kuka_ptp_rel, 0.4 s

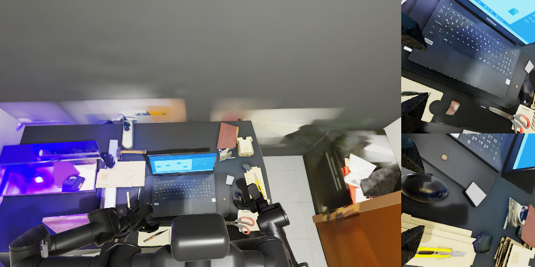R joints 23 -26 2 -121 -5 58 21, 318 -267 72, 44 22 -87, 44 -90 0, 86. L joints 32 93 -20 -136 45 22 1, 214 217 158, 23 -46 -86, -89 -46 1, 74. Camera 57 -10 1467, 43 -1 -90, -3 -100 0

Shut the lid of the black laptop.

R: PTP_REL {A1 -0.41, A2 -1.49, A3 3.78, A4 -1.42, A5 1.04, A6 1.29, A7 0.15}
R: GRIP(86.3)
L: PTP_REL {A1 -17.62, A2 -17.52, A3 4.69, A4 -0.50, A5 -1.03, A6 18.55, A7 -14.50}
L: GRIP(75.0)
